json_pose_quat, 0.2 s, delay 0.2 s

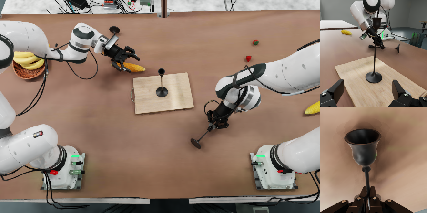R 157 -235 26, -49 38 -78, -71 -70 9, 7. L 478 167 145, -49 -83 -27, -86 50 4, 84. Camera -102 16 1030, 36 2 -93, 0 -100 -2
{"right": {"position": [0.157, -0.235, 0.026], "rotation": [0.084, -0.866, 0.377, 0.317], "gripper": 0.007}, "left": {"position": [0.478, 0.167, 0.145], "rotation": [0.531, 0.408, -0.684, 0.288], "gripper": 0.084}}

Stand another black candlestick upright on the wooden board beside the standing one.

{"right": {"position": [0.159, -0.234, 0.065], "rotation": [0.072, -0.879, 0.369, 0.294], "gripper": 0.000}, "left": {"position": [0.494, 0.219, 0.150], "rotation": [0.479, 0.471, -0.674, 0.308]}}
